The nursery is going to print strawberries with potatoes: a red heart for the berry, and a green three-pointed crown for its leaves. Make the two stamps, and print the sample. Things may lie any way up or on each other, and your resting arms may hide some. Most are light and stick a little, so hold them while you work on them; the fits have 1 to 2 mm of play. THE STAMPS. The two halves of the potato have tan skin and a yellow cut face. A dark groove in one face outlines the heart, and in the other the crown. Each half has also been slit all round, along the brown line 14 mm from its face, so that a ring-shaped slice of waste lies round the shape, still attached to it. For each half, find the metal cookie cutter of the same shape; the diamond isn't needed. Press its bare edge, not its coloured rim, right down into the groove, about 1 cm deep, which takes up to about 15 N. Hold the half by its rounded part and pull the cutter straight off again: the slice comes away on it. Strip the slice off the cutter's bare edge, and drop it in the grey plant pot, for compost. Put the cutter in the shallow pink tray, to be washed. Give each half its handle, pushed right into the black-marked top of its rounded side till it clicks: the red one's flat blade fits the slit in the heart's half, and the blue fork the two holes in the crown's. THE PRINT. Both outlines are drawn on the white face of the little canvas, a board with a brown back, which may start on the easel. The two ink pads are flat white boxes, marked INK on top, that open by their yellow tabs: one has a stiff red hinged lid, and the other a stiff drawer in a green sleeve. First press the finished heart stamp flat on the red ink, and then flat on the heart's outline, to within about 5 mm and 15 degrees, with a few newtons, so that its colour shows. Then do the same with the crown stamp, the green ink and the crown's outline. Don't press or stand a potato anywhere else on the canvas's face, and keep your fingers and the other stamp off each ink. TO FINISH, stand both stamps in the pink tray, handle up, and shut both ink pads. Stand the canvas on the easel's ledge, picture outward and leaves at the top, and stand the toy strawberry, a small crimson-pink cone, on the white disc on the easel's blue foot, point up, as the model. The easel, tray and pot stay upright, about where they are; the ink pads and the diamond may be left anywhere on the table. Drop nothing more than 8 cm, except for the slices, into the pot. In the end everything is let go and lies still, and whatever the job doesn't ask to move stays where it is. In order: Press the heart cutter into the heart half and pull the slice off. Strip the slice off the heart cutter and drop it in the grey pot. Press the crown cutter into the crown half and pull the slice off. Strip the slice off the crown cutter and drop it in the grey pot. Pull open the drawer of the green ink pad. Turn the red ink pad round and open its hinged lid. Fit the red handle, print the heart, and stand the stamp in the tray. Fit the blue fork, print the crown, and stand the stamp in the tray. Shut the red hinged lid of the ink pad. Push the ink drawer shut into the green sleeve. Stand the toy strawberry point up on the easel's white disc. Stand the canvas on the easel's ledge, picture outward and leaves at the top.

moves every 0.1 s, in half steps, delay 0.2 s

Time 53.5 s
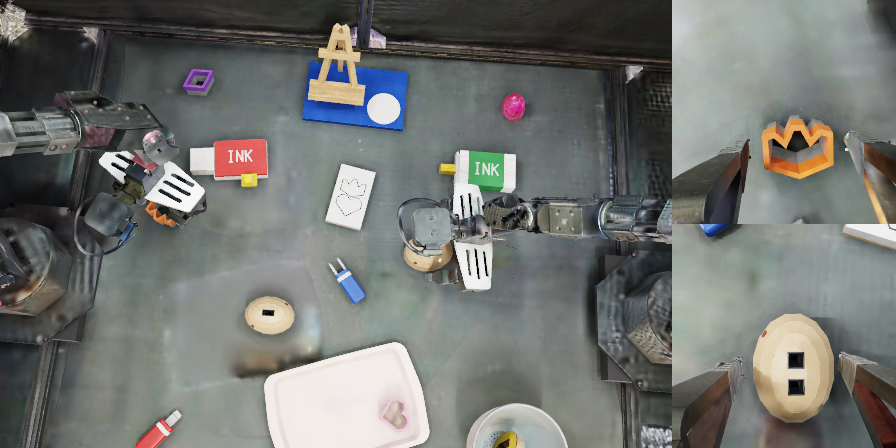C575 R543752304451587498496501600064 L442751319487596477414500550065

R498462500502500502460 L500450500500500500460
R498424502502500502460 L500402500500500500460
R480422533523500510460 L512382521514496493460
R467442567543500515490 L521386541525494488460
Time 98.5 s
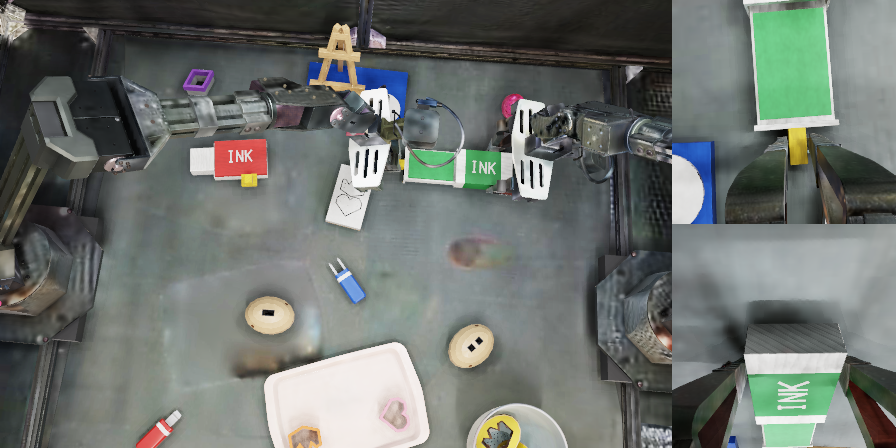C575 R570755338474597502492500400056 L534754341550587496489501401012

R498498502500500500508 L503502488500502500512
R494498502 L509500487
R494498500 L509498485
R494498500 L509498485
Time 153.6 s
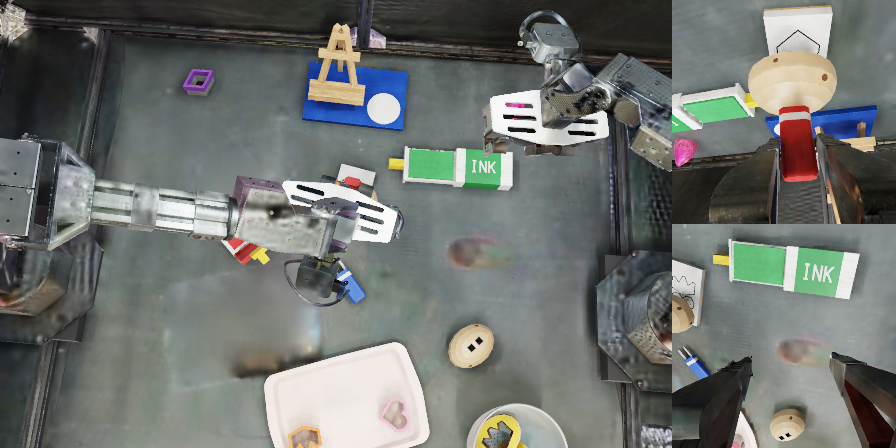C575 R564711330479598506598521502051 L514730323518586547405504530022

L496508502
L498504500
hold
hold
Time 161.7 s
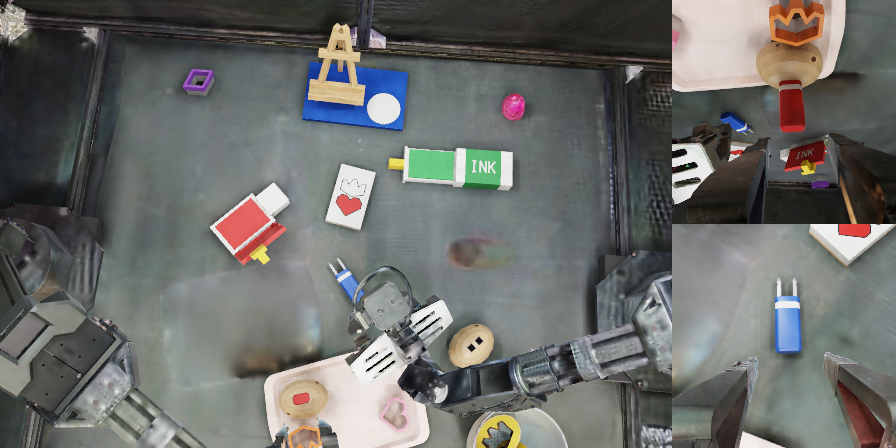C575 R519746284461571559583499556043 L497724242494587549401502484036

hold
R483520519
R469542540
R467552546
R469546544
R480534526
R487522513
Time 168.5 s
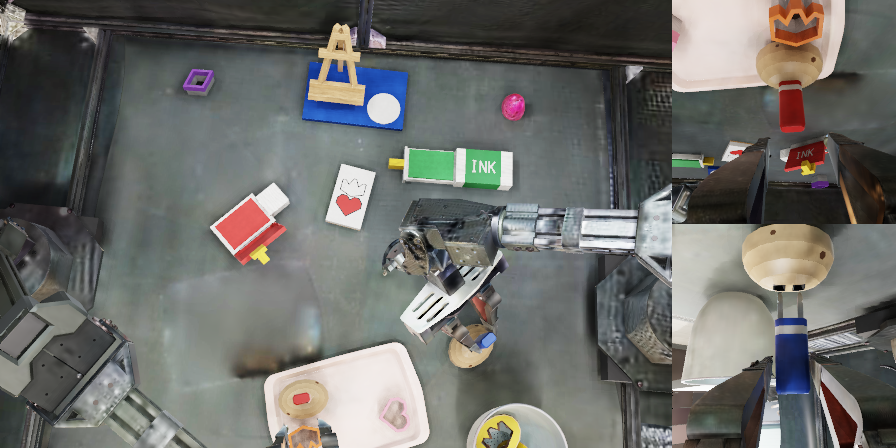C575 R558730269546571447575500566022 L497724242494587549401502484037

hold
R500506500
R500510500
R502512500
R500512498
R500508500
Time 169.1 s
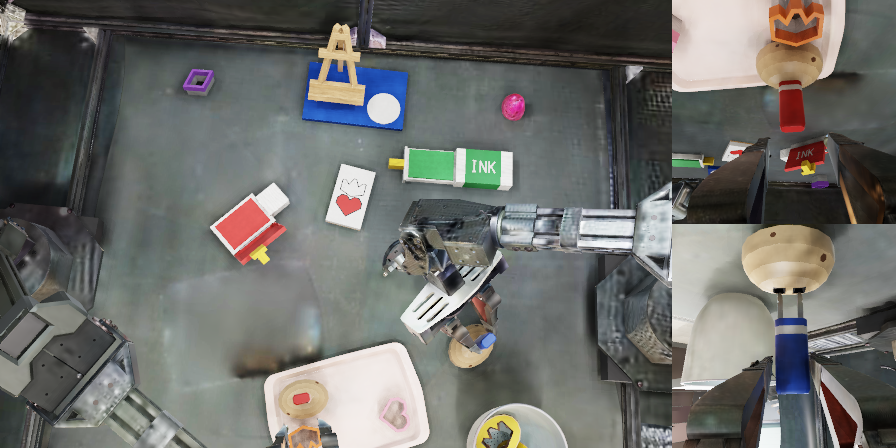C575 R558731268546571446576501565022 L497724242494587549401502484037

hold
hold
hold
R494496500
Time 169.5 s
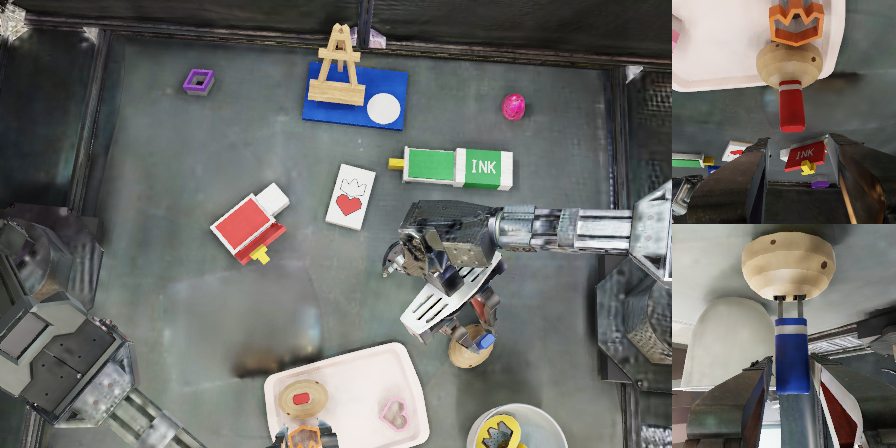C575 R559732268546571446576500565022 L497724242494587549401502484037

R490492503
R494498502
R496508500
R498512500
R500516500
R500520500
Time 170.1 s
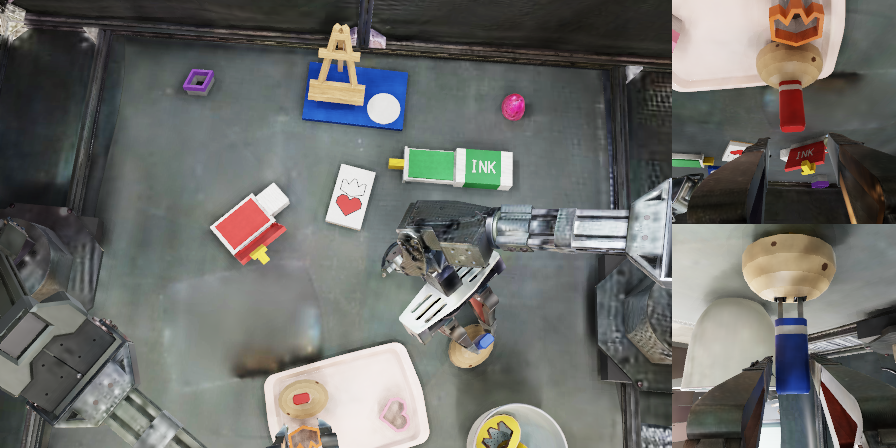C575 R558733268546571446576500565022 L497724242494587549401502484037

R500520502
R500518504
R500518502
R502516504504500498490
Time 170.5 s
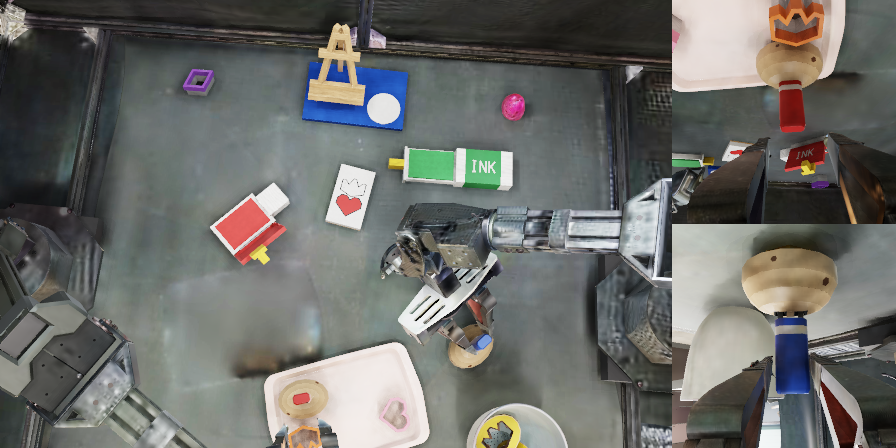C575 R558735268546571446576501566022 L497724242494587549401502484037

R500518506
R500522504
R500520506
R500500500500500500490
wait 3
R500498502 L504476532486496507500
R502494500 L511448565471494512500
R503458508502494502490 L513424595459490511500
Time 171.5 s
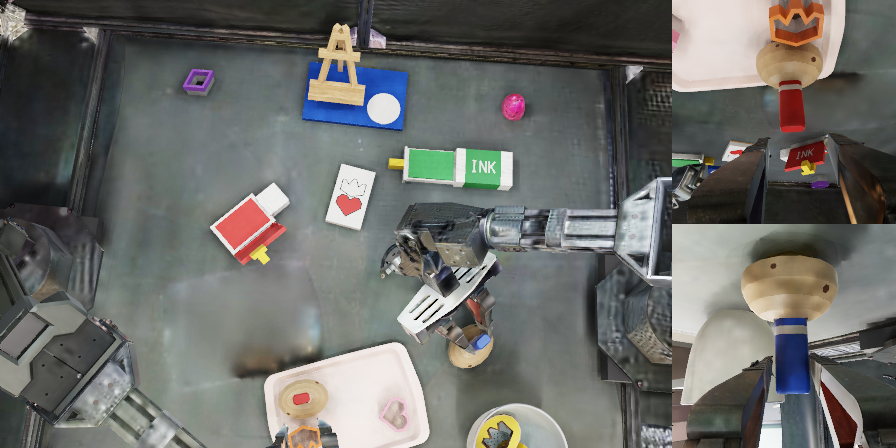C575 R558736269546570445576501565022 L497724242494587549401502484037

R501422514502490506490 L514412609454488507500
R499440538507474516490 L500404610448490502500
R496478558510460525490 L488396609444494498500
R497504568512454525490 L479394602445494490500
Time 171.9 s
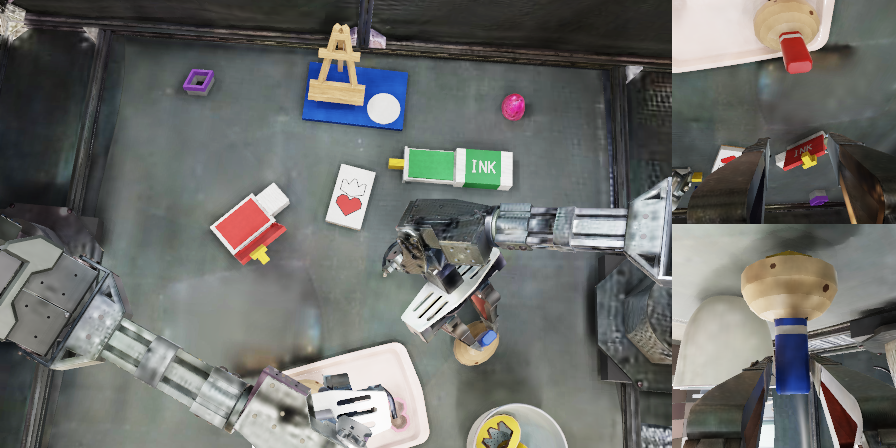C575 R559731270548570448572501569022 L499713257485595526402490481037

R493506569514456523490 L475404594449494488500
R489506569512458521490 L468412579453496483500
R489504567511458517490 L463416571454498479500
R489502569511458515490 L465424565456498475500
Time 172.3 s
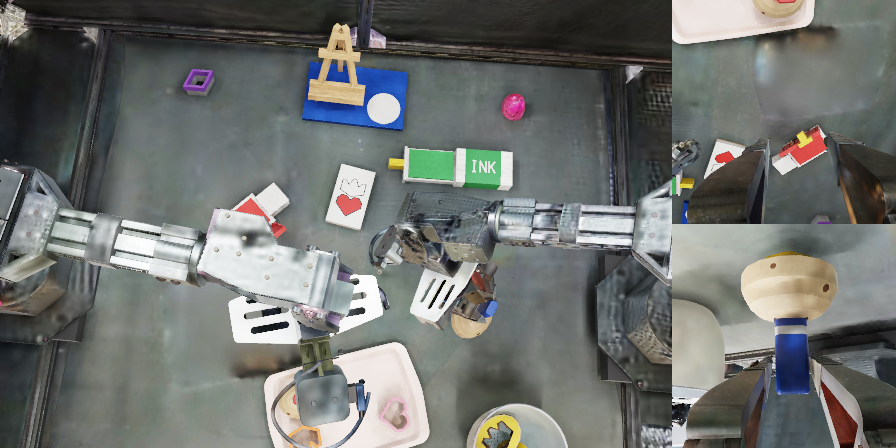C575 R560732281551578465550505586023 L496695275490599494402489482037

R489504567511458513490 L464436563458496475500
R487502567509458511490 L472456560458494477500
R485500569509458509490 L478474562459494481500
R483496569511458507490 L491496565457492483500
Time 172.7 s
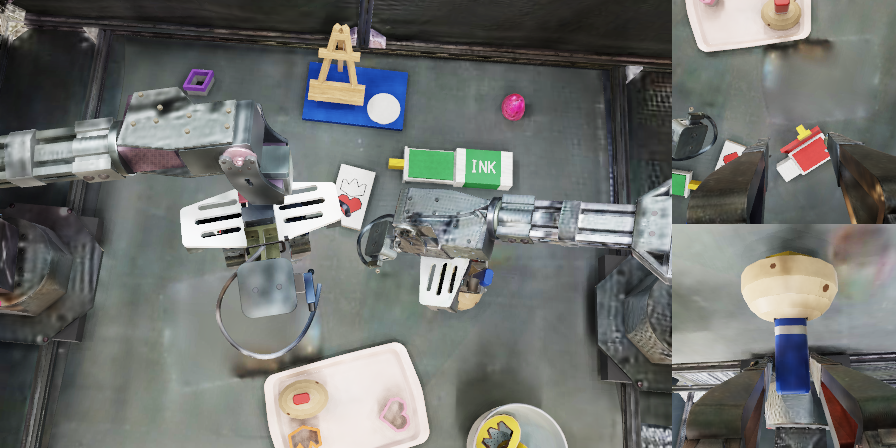C575 R560733292552583482525505597023 L490682287505595469402499483037

R483494569511458507490 L499512568457488483500
R483492569510458505490 L509530572455484487500
R481490570510458503490 L515542575455482489500
R481488570510458501490 L520556579453478491500
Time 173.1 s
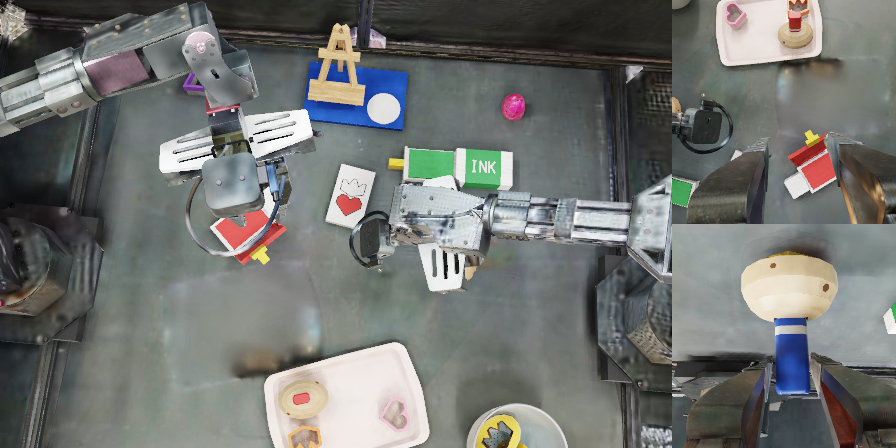C575 R558733303552585499497502600023 L488681299518584448403506477037

R479484570510458501490 L520564583453476491500
R479480570512458497490 L518564585455474489500
R477478570512458497490 L514562585457472489500
R475476570512458495490 L508560588461468487500
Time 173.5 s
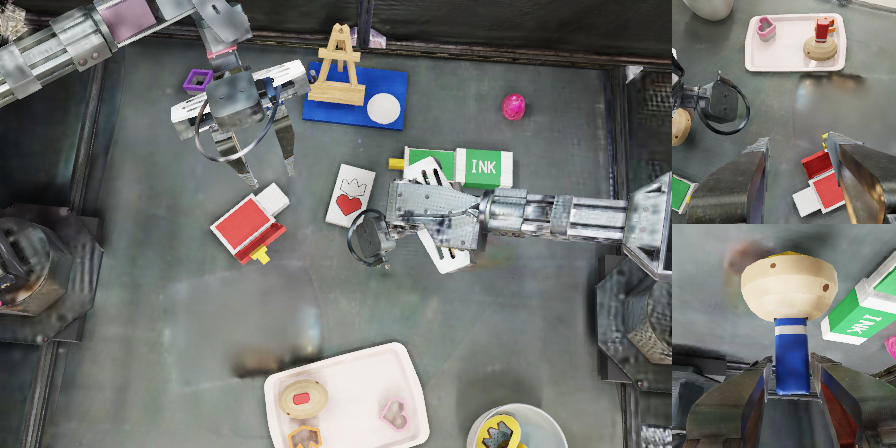C575 R556732314551584516471499596023 L490689313531567432407507465037

R475474568512458493490 L504556590463466485500
R473470568511458491490 L498552590465464484500
R475468566511460491490 L495552593467462484500
R474466564511462489490 L486548591471462484500
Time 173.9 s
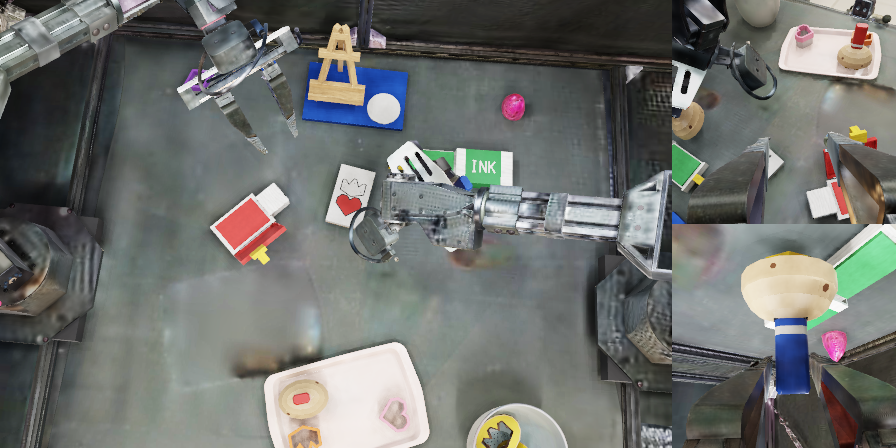C575 R553730325549581533446498584023 L491699329549549427415506447037

R472466562511462489490 L482548589473462484500
R472468556511466489490 L480544584475462484500
R474472552511468489490 L478540580477464486500
R481492537510480493490 L479534566481470487500
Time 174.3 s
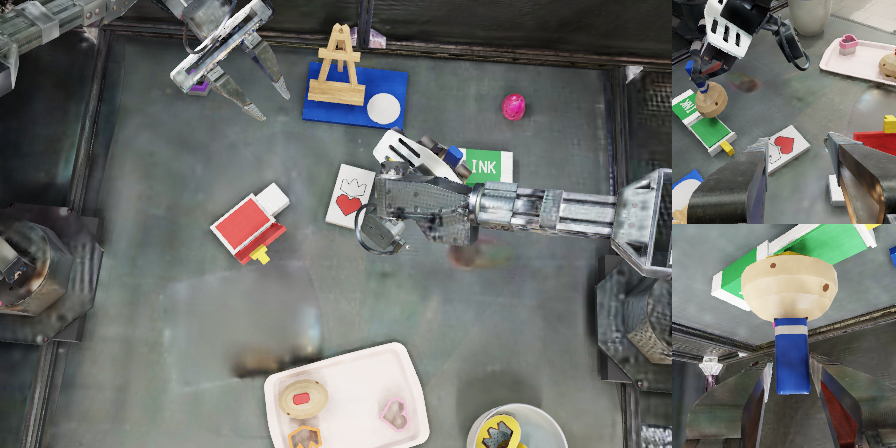C575 R550726335546575548427501568023 L489707344568532434429505430037

R486510523508490499490 L482530551485474491500
R489522515506494502490 L481526545487476491500
R493526511504496502490 L481524543487478491500
R496516506 L486518529490484495500
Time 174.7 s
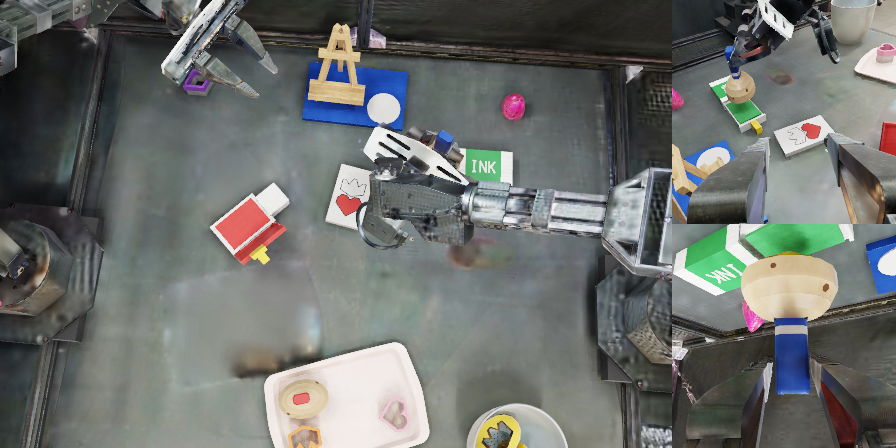C575 R547726340543571555419503559023 L485712355580523444442503419037

R498504506 L493512515492490499500
R498496506 L496508504494496498500
R498494506 L498506502
R500492506 L498506502
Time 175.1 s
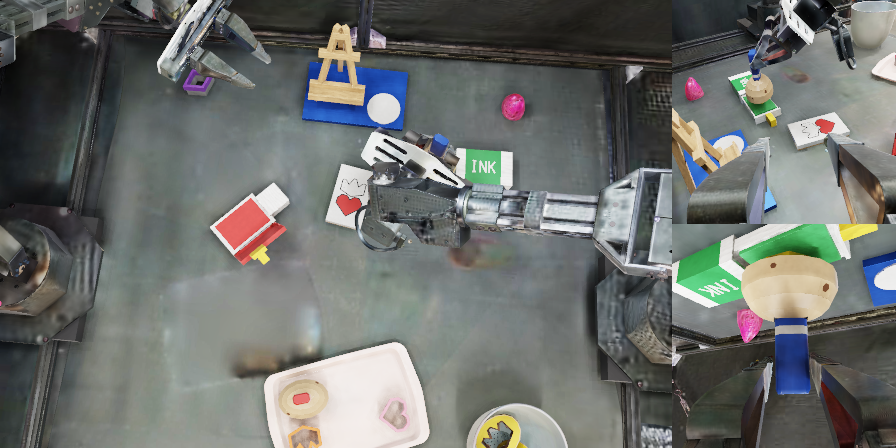C575 R547730340542571556418503558023 L483714360584519449448502414037

R498494506 L498504502
R498494504 L496502500
R500494502 L498502500
R500496502
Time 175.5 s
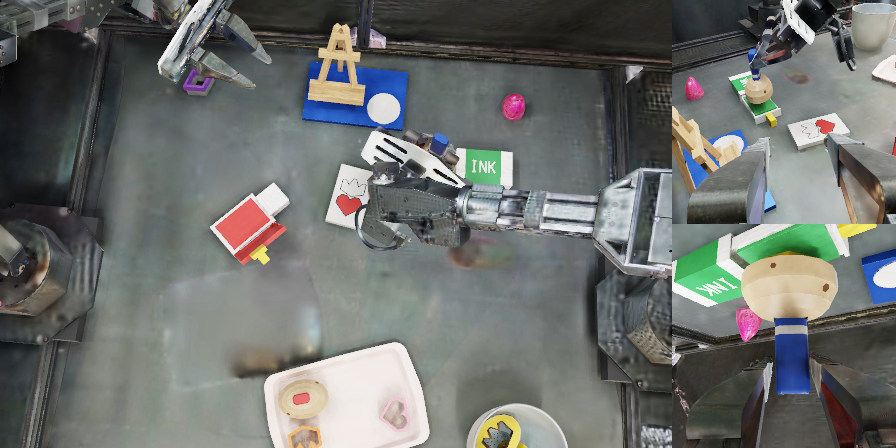C575 R547730341542571557419502558023 L483714360585518450449501414037

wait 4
R500504500
R500510502
R500514500502498500490
R502514500
R502516496498498496490
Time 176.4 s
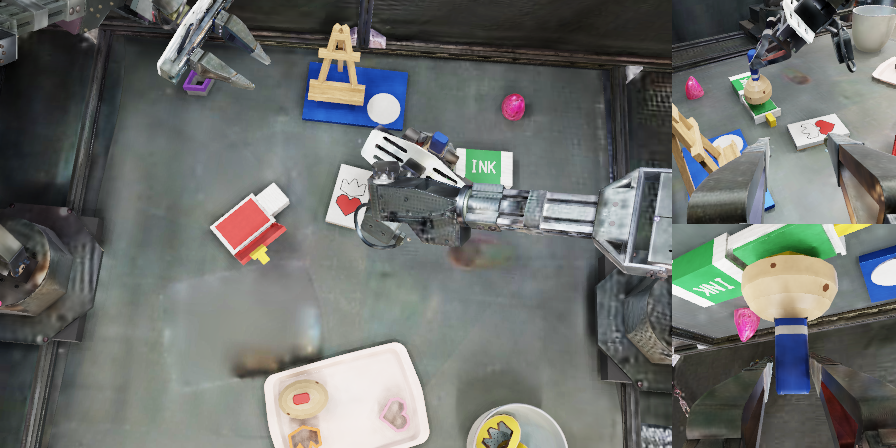C575 R547730341541571557419501558023 L483715360585517450449501414037

R504520494
R503520492
R502516494
R502512494
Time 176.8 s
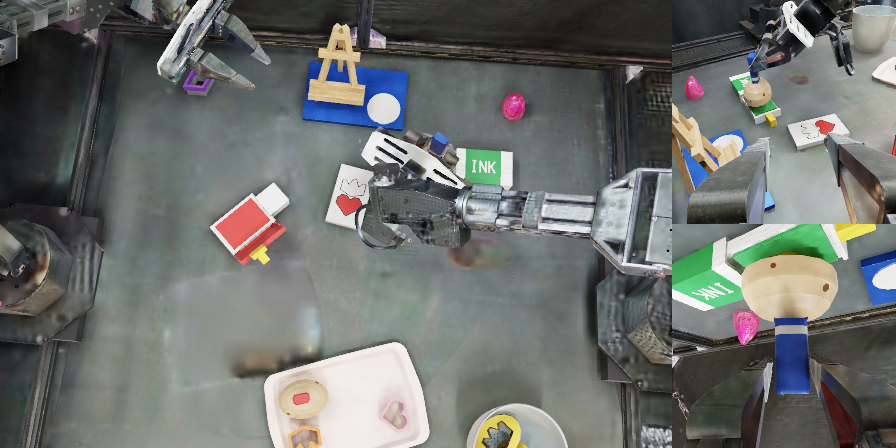C575 R547732341542570558418501558023 L483715360585517450449501414037

R502512494
R502510496
R502510496
R500510494
R500508496
R502506496
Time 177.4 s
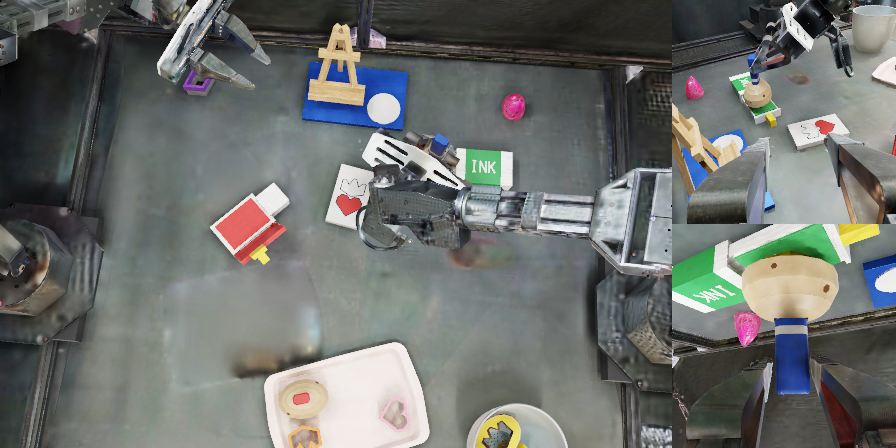C575 R547732341542570558418501558023 L483715360585517450449501414037

R500508496
R502508496
R500496498500500500490
R498486500502498502490
R494452498
R488418497500496500490
R435420487498482502490
R384438480501468508490
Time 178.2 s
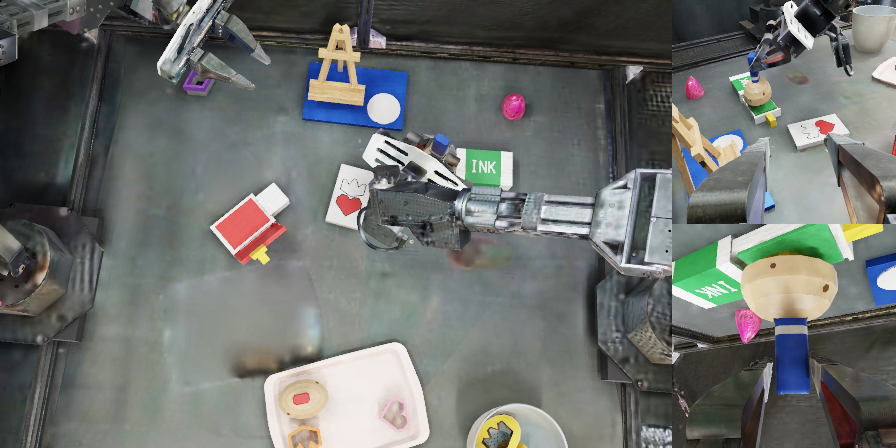C575 R547730341543569558418503557023 L483715360585517450449501414037

R363470468501462508490
R365492462502462506490
R389502468502470504490
R408506472502474504490
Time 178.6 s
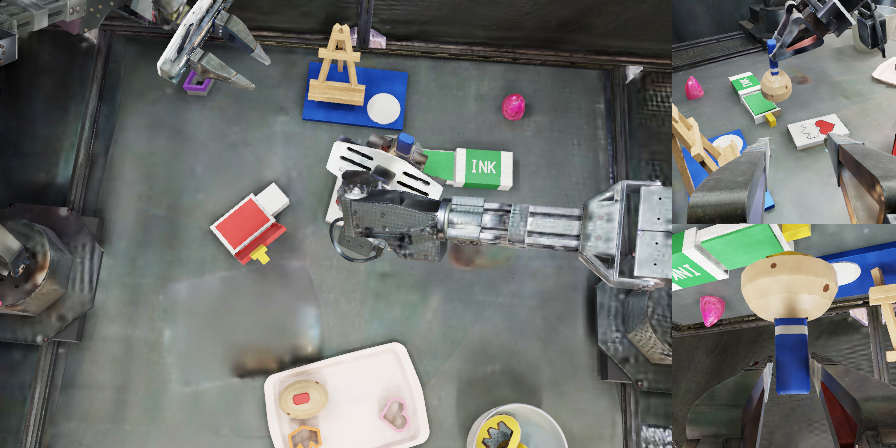C575 R531723337532570563410503543023 L483715360585517450449501414037

R441512484502484504490
R466516494502492504490
R482520499
R486518501
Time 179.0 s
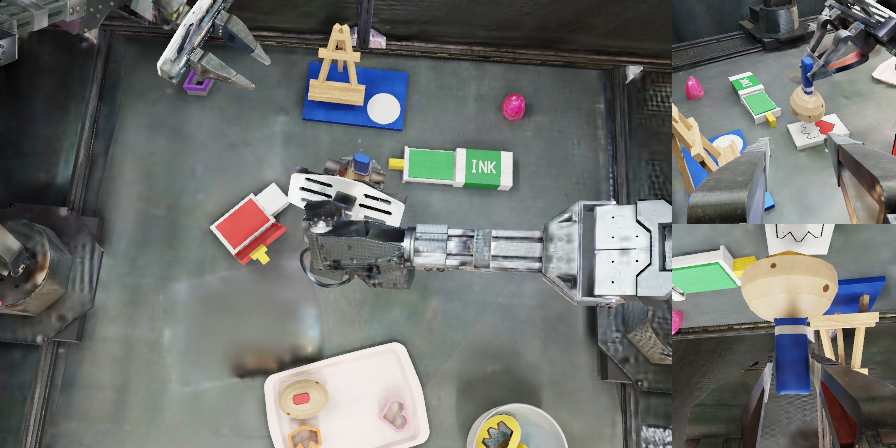C575 R518727332523570567405503531023 L483715360585517450449501414037

R488508501
R494498502
R496492502
R496492502
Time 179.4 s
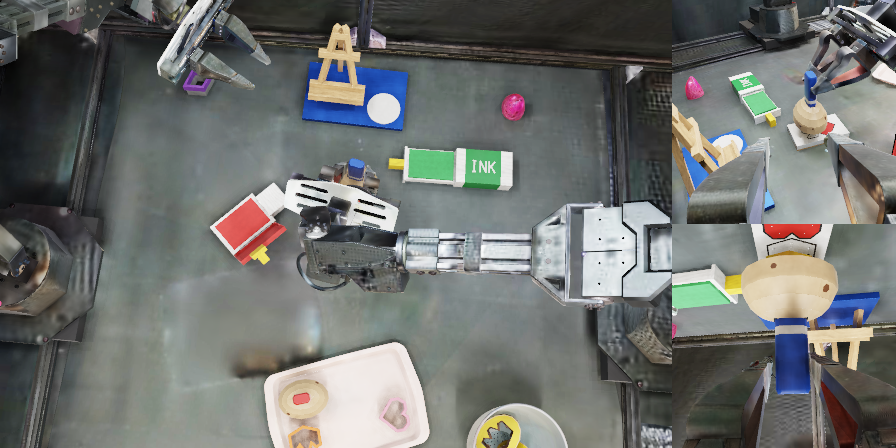C575 R516731332523570567405502530023 L483715360585517450449501414037

R496492502
R496490500
R496490502
R496492500
R496494500
R496494500
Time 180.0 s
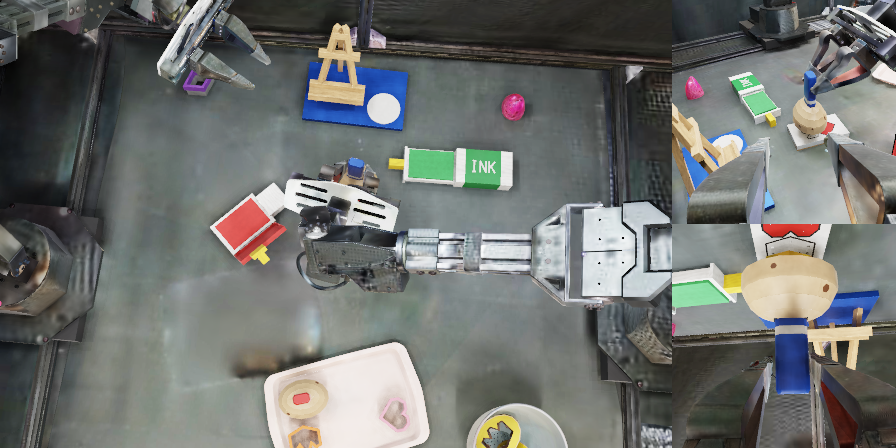C575 R516731332522570568404502530023 L483715360585517450449501414037

R498494500
R496496498
R498494498
R498494500
hold
R498496498
R500496498
R498496500
hold
R500496500
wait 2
R500504500
R500512500
R502516500
R504522500
R506520500
R510526499498500494490
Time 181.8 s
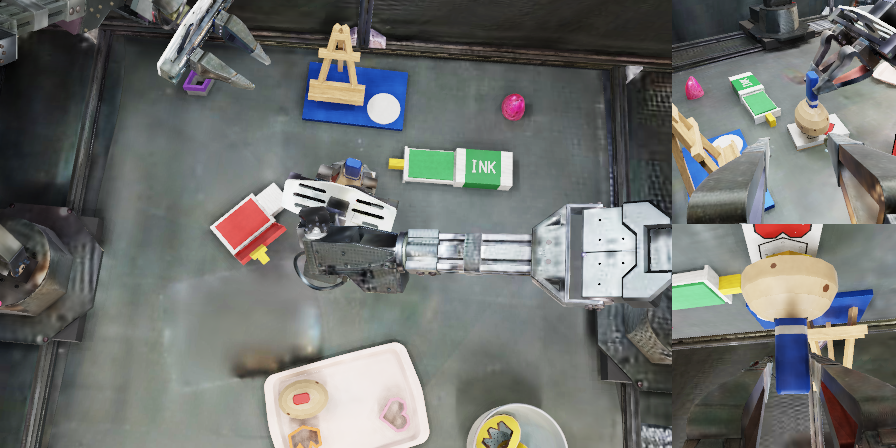C575 R515731332521570568404499530023 L483715360585517450449501414037

R510530497497498492490
R514534497497500492490
R514532497497500492490
R512528497497500492490
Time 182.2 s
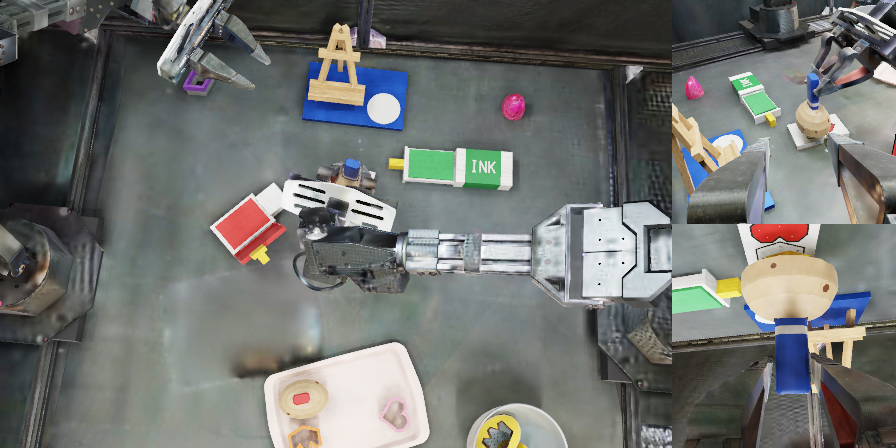C575 R515732332520571568404499529023 L483715360585517450449501414037

R510526497497500492490
R510526499497500492490
R510524499499500492490
R510524499499500492490
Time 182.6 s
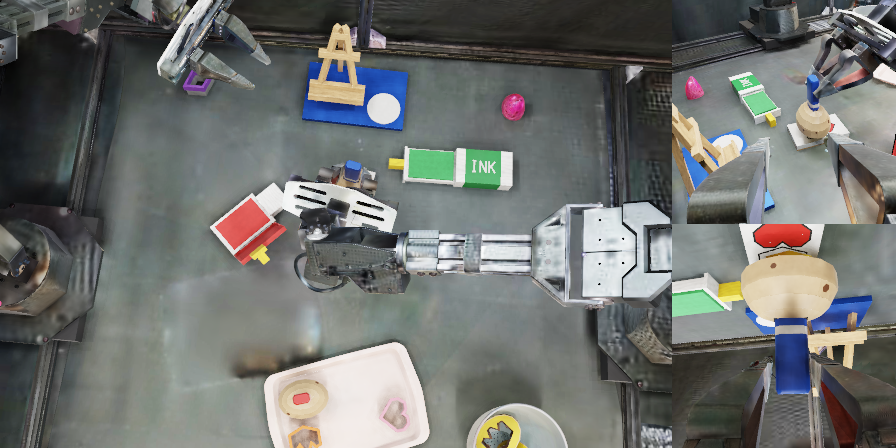C575 R515732332520571567404499529023 L483715360585517450449501414037

R508520499500500494490
R506516500
R508514499
R508512501
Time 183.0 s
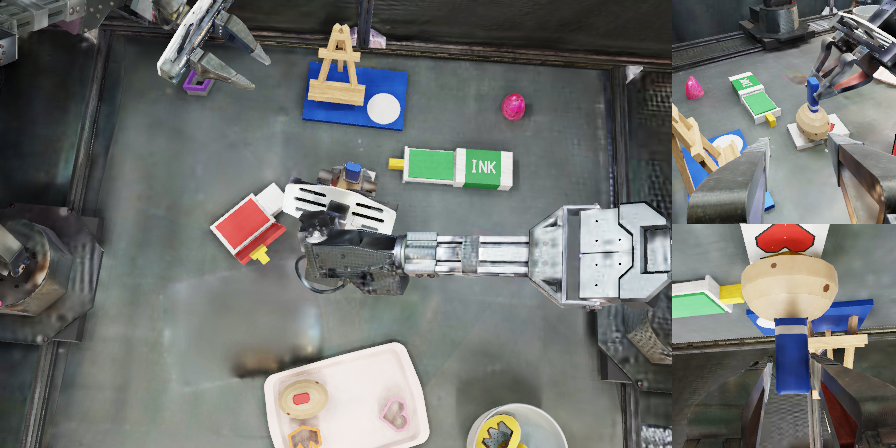C575 R515734332520571568404500529023 L483715360585517450449501414037

R506514500
R506514500
R508512501
R508514501
R500496502498500502490
R492476503500498506490
R494446494500496502490
R497416484
R483418437500484504490
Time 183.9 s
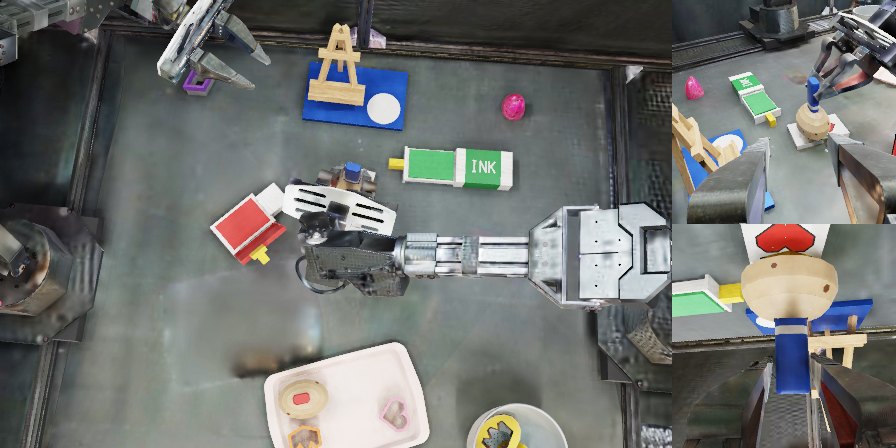C575 R515733332521570568404501528023 L483715360585517450449501414037

R468432390500470506490
R464460354500460506490
R471476346500458504490
R484482361500462504490
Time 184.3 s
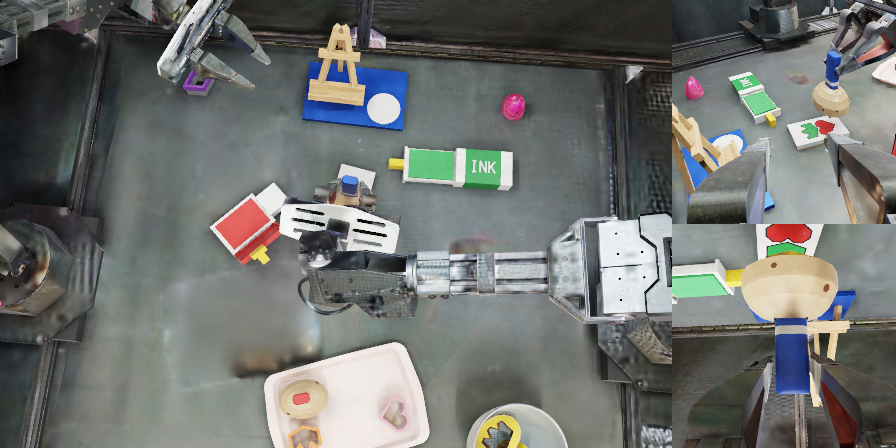C575 R513725320514570570402502518023 L483715360585517450449501414037

R491484374500466506490
R502486382500468506490
R505486379500466506490
R513486371500464506490
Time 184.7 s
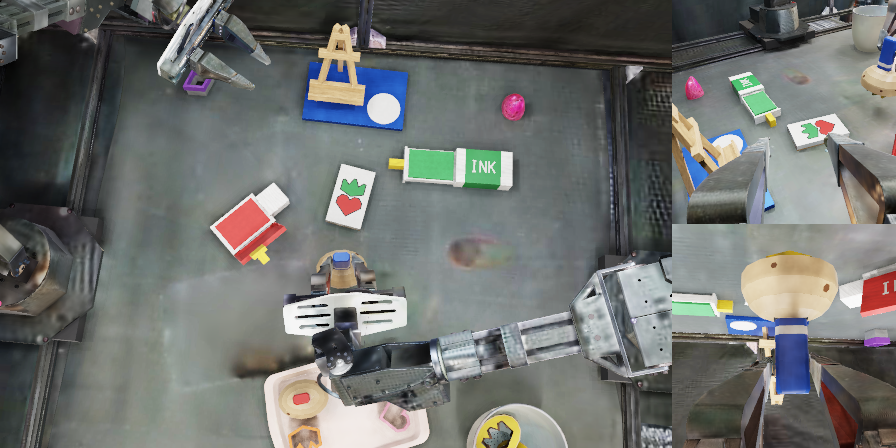C575 R510725295498571571400503494023 L483715360585517450449501414037

R520486360498460506490
R525492372498464506490
R528498388498466504490
R523514422498476504490
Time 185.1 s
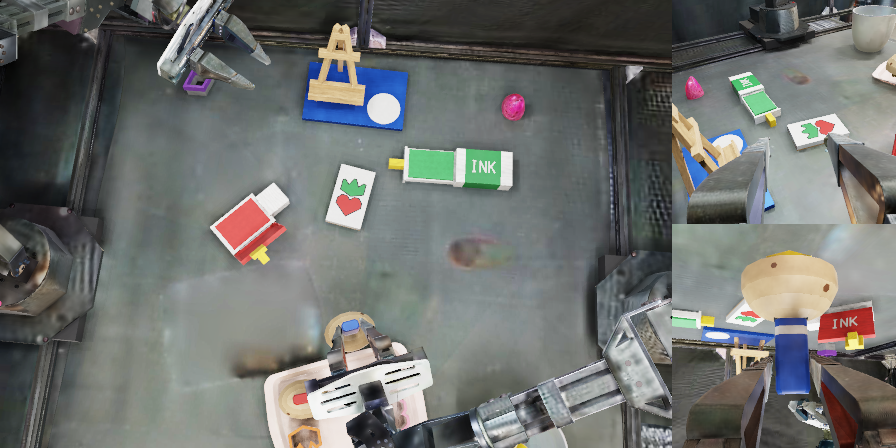C575 R513726275484571569403503474023 L483715360585517450449501414037

R514528449498484504490
R506526477500492504490
R503526490
R502528496
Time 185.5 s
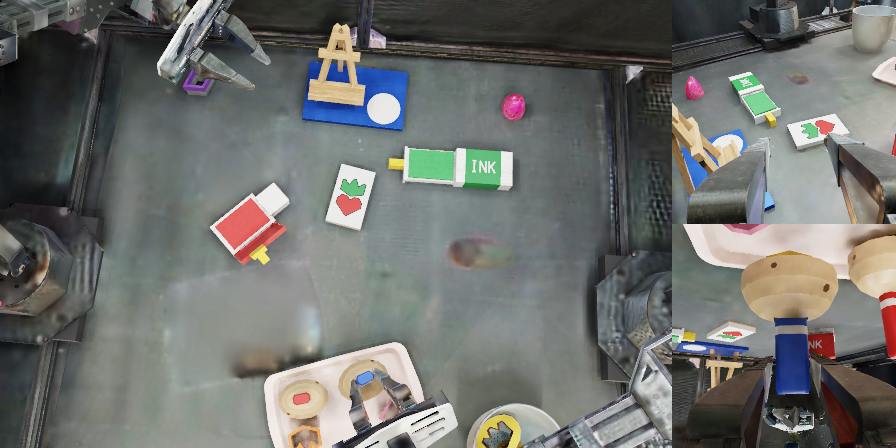C575 R517730258471571564409501458023 L483715360585517450449501414037

R500528498
R500520498
R500510498
hold
